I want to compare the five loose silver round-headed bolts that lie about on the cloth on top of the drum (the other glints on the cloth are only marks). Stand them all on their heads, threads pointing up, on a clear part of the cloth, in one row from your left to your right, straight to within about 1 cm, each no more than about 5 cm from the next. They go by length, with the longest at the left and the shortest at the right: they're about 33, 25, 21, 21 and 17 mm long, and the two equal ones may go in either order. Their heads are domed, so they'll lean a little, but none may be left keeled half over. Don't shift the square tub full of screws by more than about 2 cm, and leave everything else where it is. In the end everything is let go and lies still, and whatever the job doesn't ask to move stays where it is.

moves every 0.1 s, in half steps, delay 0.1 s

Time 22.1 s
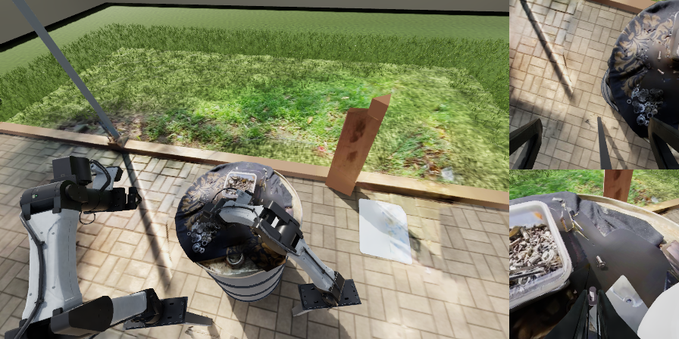C551 R491706362550551570583496444010 L391642331494587548599501511098

R513554495515498493500
R511522502509500494500
R503496505507500496500
R499484506508500498500
R499484506508500498500
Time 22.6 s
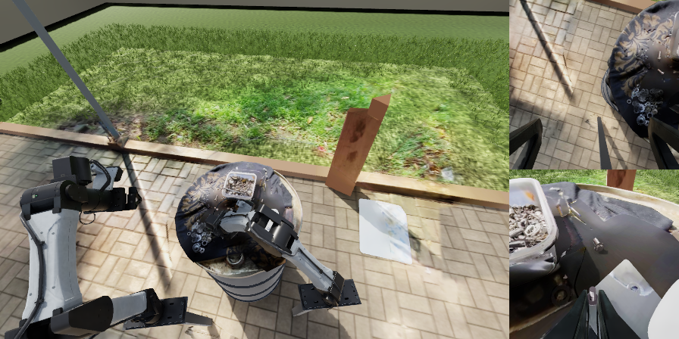C551 R493716360550546574584497445010 L391642331494587548599501511098

R499484506506500499500
R499484506506500499500
R497486505
R497488505
R496490503
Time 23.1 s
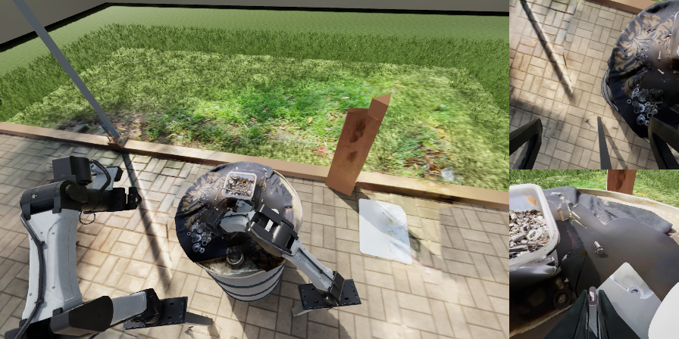C551 R493715361550544575584497445010 L391642331494587548599501511098

R496492503
R496494503
R496496501
hold
hold
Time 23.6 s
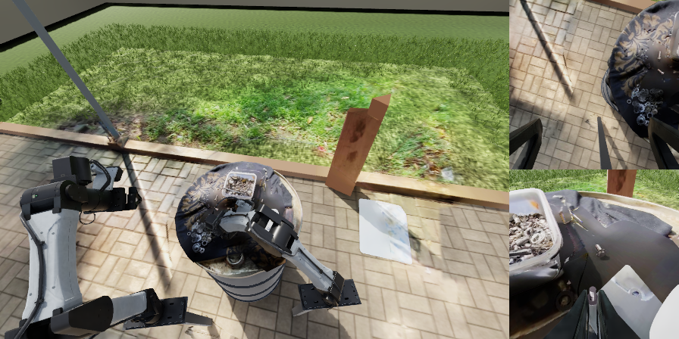C551 R493714361550543575584498445010 L391642331494587548599501511098

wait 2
R500508500
R500514498
R500520498
R498524498
R499524496
R498520498
R498514498
